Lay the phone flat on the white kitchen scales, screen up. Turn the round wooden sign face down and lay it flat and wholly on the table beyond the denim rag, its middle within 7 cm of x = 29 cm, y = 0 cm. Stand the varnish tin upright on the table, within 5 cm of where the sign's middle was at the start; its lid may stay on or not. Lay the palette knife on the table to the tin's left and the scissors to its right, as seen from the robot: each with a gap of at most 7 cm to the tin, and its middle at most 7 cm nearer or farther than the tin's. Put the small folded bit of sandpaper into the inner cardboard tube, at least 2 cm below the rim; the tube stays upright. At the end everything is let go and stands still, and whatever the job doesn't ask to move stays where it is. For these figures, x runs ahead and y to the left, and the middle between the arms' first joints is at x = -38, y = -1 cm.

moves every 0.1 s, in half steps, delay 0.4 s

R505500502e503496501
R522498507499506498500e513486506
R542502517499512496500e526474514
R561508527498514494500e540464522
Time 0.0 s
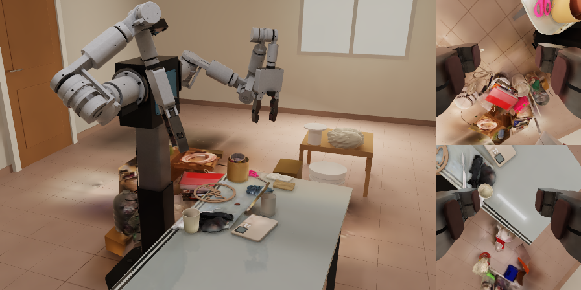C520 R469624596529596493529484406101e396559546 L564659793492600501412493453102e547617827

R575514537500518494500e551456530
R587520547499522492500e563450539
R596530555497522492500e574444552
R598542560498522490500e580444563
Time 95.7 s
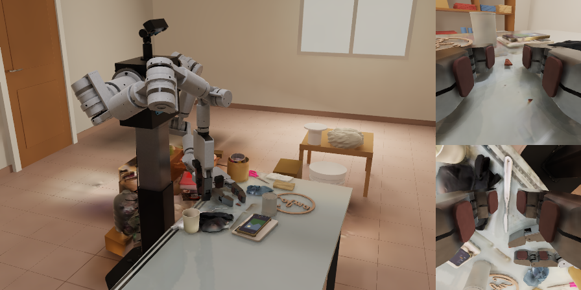C520 R487701649499600500469499595041e456556582 L525717668556513418418501443057e451684837

L500500500
hold
L498500501
L498498501
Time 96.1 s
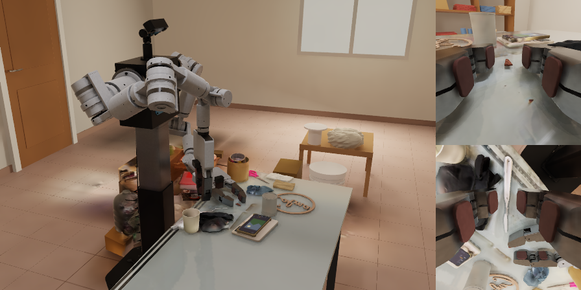C520 R487701649499600500469499595041e456556582 L525717668556512418418502443058e451684837

hold
L500502500
L500504500
hold
hold
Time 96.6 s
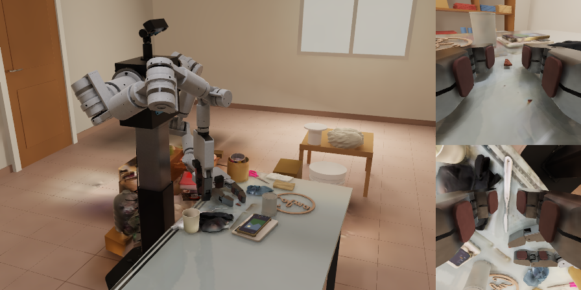C520 R487701649499600500469499595041e456556582 L525717668556513418418501443058e449684836

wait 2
L498502501500500500495
L498502501500500500495
L500502500500500500495
L500500500500500500495
L500500500500500500495
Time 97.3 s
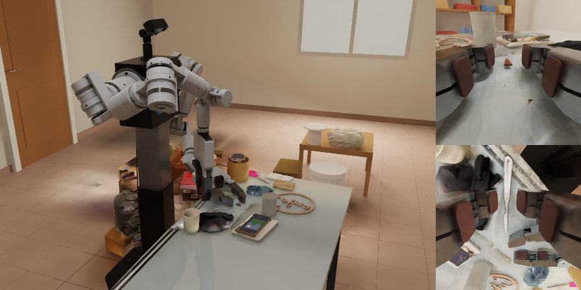C520 R487701649499600500469499595041e456556582 L525717668556513418418501443053e450684836

L500502500500500500495
L498500501500500500495
L500500500500500500495
L500500500500500500495
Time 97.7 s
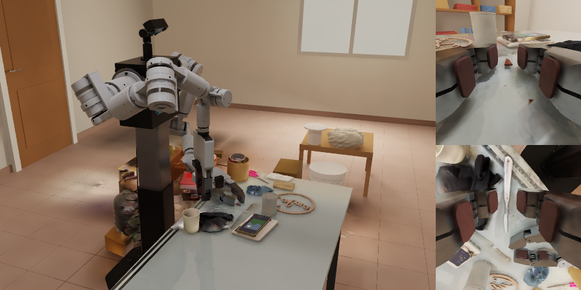C520 R487701649499600500469499595041e456556582 L525717668557512418418501443038e450684836

L501500502500500500495
L500500500500500500496
L502500499500500500495
L500500500500500500507
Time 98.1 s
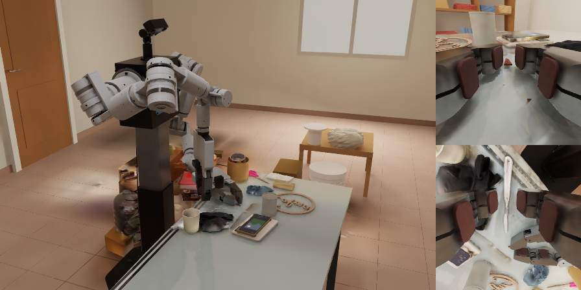C520 R487701649499600500469499595041e456556582 L524717668556513418418501443026e450684836

hold
L500500500500500500505
hold
hold
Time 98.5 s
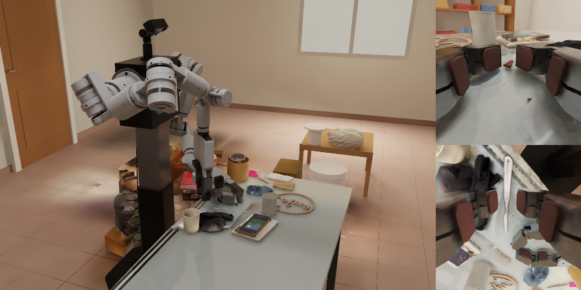C520 R487701649499600500469499595041e456556582 L525717668556513418418501443016e450684836

hold
hold
hold
hold
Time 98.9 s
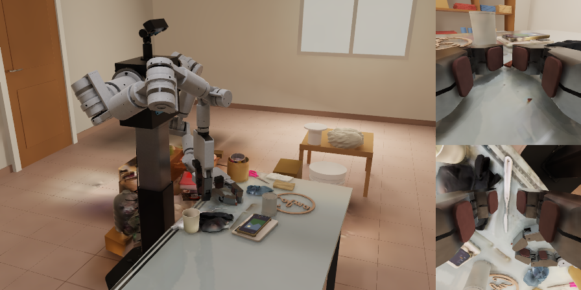C520 R487701649499600500469499595041e456556582 L525717668556513418418501443016e450684836

hold
hold
L500496500
L498490501
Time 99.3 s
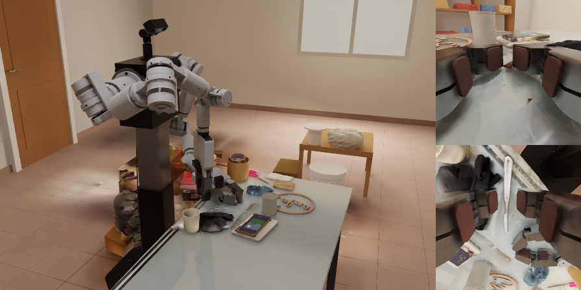C520 R487701649499600500469499595041e456556582 L525717668556513418418501443015e449684836

L500468500
L500450500
L501426502
L501412502
L503418501
L503426501
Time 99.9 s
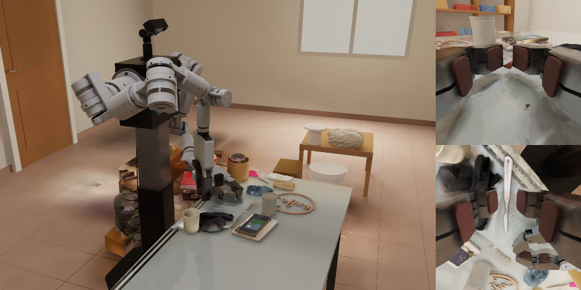C520 R487701649499600500469499595041e456556582 L524713668556513418417502444015e445684836

L501460502
L503490503
hold
hold
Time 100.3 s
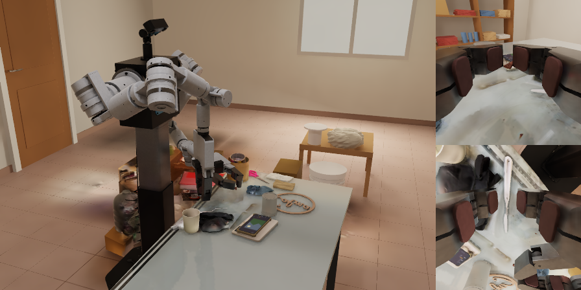C520 R487701649499600500469499595041e456556582 L524696667556513418417502444015e428680832

L499498496499504498500e508504504
L492490484499512496500e531512510
L490480472500520494500e559520517
L483472464499528492500e589526523
L478468463498536490500e623528534
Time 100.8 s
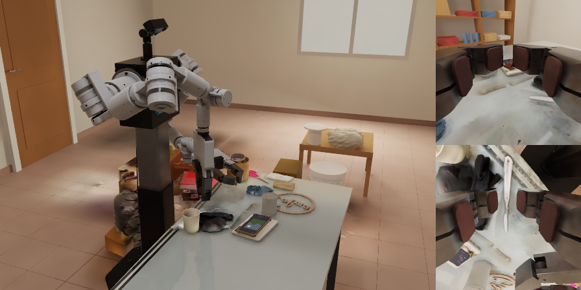C520 R487701649499600500469499595041e456556582 L524692667556513418417500444015e422678829

L476466468502542487500e647522536
L479468482505544485500e665508538
L482478504511546483500e677490543
L495476523515544482500e683470540
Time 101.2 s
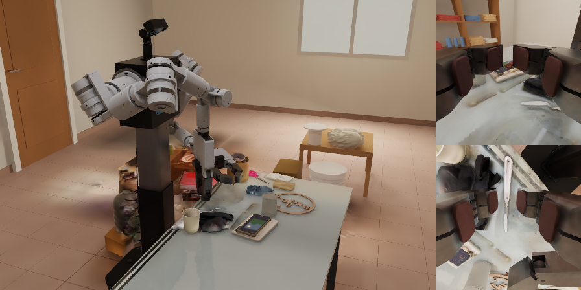C520 R487701649499600500469499595041e456556582 L521688661541510409409504459015e437682833

L507480544521542482500e681448541
L517480566526538482500e671430543
L533474580525532480500e656414544
L538474588526526482500e635404543
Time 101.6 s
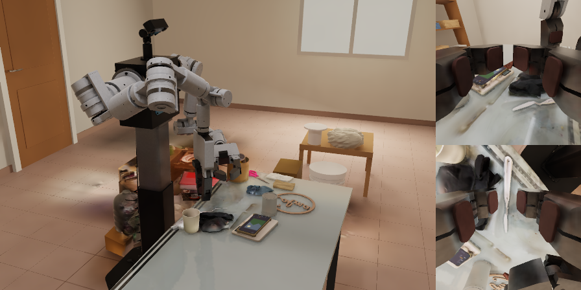C520 R487701649499600500469499595041e456556582 L514683659509513401401514493015e471682841

L542474593526520484500e612400540
L542470587524516485500e589406534
L537474578519510489500e566418529
L531474557514506491500e543438525
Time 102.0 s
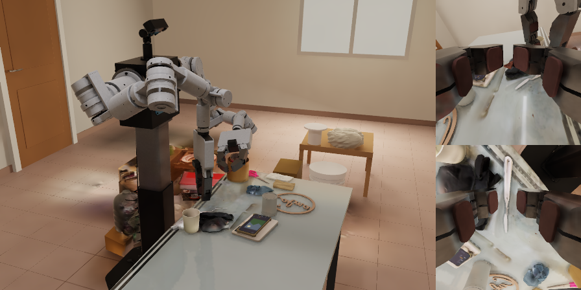C520 R487701649499600500469499595041e456556582 L516679673484531406406523523015e505667850

L519484534509504495500e525464510
L511492513e510486505
L503498501
hold
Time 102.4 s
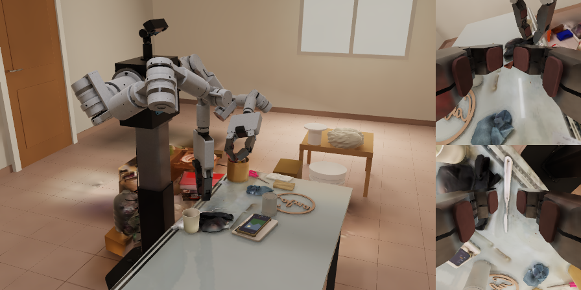C520 R487701649499600500469499595041e456556582 L523674691478547415411527537015e522650857

hold
hold
L498508518507502502500e510484505
L494526566523508505500e533444514
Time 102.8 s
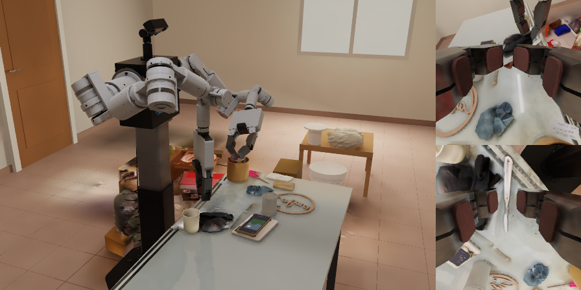C520 R487701649499600500469499595041e456556582 L524673694477550416412527540015e526645859

L497536622541510507500e550402527
L510530658550508510500e549380531
L518510655546502509500e536386529
L517498607531498504500e519424523
L514494540510500498500e507468508
L505498507
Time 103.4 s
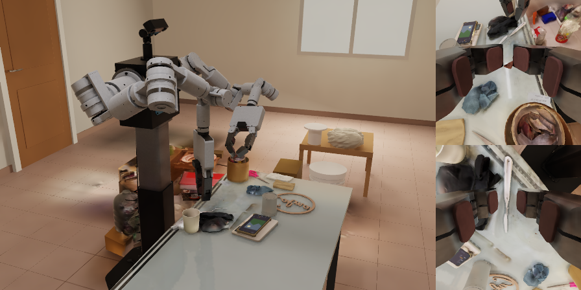C520 R487701649499600500469499595041e456556582 L523679713470565431414512549015e531633862

hold
hold
hold
hold
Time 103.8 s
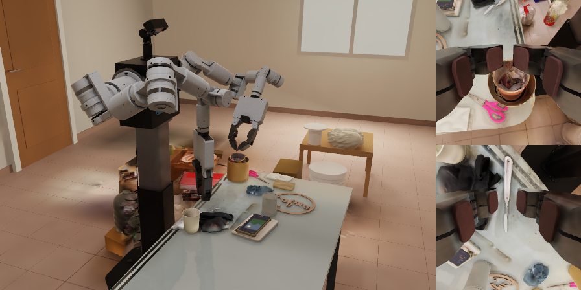C520 R487701649499600500469499595041e456556582 L526679731468576444414501550015e536618866

L504510501e499504498
L516532503e497512499
L516536503e496514499
L507520502e499506498
L500504500
hold
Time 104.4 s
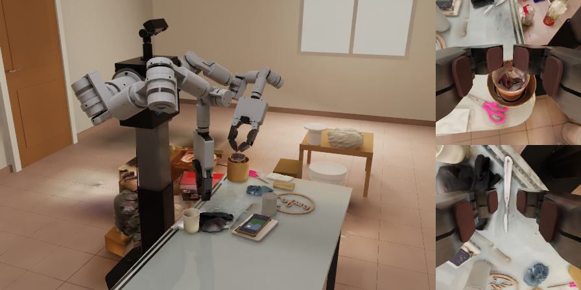C520 R487701649499600500469499595041e456556582 L526681731468576444414501551015e536619866

hold
hold
L500500500500500500529
L500500500500500500529
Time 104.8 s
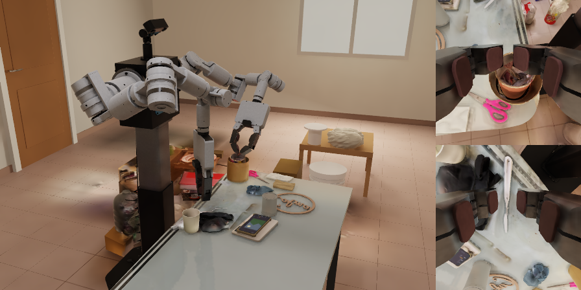C520 R487701649499600500469499595041e456556582 L528685732468576444414501550015e535621867

L500500500500500500507
hold
hold
hold
L500500500500500500505
